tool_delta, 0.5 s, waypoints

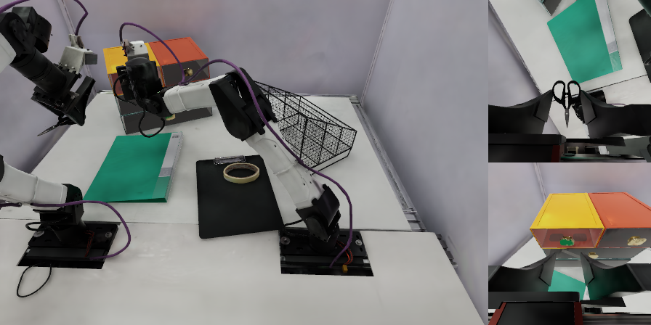R -328 430 879, -40 5 92, 92 1 40, 56. L -428 396 643, 11 86 49, 91 11 -40, 58. Camera 637, 0 65 76, 100 0 0

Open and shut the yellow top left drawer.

R497494504499501499499 L499500498499501501459
